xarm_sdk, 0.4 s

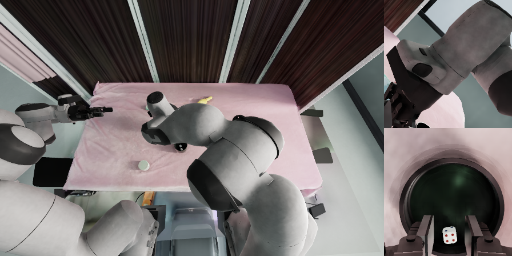R 488 144 48, 0 0 -100, 61 -79 0, 23. L 487 399 263, 5 -100 1, -70 -3 71, 85. Camera 119 -5 877, 42 0 -91, 0 -100 0
right.set_servo_cartesian([488.4, 144.0, 48.0, 179.8, 0.0, 37.9])
right.set_gripper_position(234)
left.set_servo_cartesian([487.3, 398.6, 262.7, 89.4, -44.9, 3.1])
left.set_gripper_position(847)

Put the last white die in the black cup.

right.set_servo_cartesian([485.6, 141.3, 28.6, 179.9, 0.1, 38.4])
right.set_gripper_position(236)
left.set_servo_cartesian([487.0, 398.7, 262.8, 89.4, -44.8, 3.0])
left.set_gripper_position(845)
